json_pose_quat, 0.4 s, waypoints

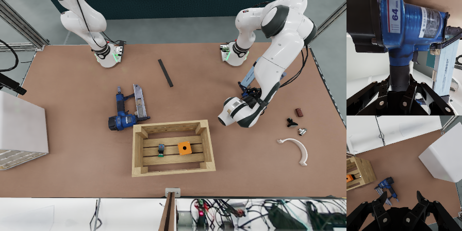R 565 -568 505, 6 -4 -100, -26 -97 2, 90. L 392 595 175, -55 83 4, -83 -55 -5, 55. Camera 824 27 937, -34 -2 -94, 0 100 -2
{"right": {"position": [0.565, -0.568, 0.505], "rotation": [0.014, 0.991, -0.129, 0.032], "gripper": 0.090}, "left": {"position": [0.392, 0.595, 0.175], "rotation": [0.359, -0.618, 0.311, 0.627], "gripper": 0.055}}

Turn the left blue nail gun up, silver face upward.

{"left": {"gripper": 0.085}}
